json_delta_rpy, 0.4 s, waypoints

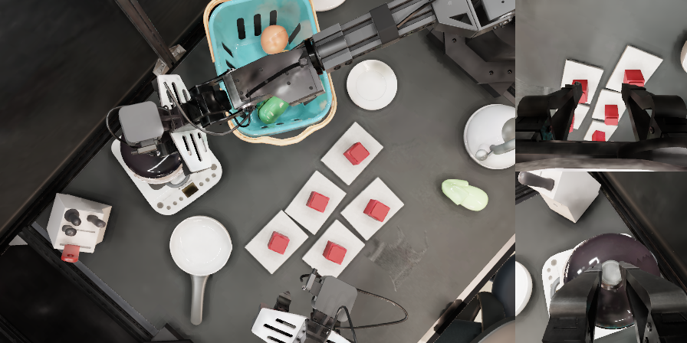R 318 131 136, 35 67 -65, 88 -47 0, 25. L -44 159 126, 8 -25 -97, 95 32 0, 54. Camera 153 60 781, 0 -2 -100, -74 -67 1

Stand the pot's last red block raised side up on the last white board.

{"right": {"position": {"x": -3.9, "y": 5.2, "z": 11.2}, "rotation": {"roll": 1.0, "pitch": -0.6, "yaw": 0.5}, "grip": 0.00}, "left": {"position": {"x": 0.0, "y": 0.7, "z": -1.1}, "rotation": {"roll": 0.1, "pitch": 0.0, "yaw": 0.0}, "grip": 0.77}}
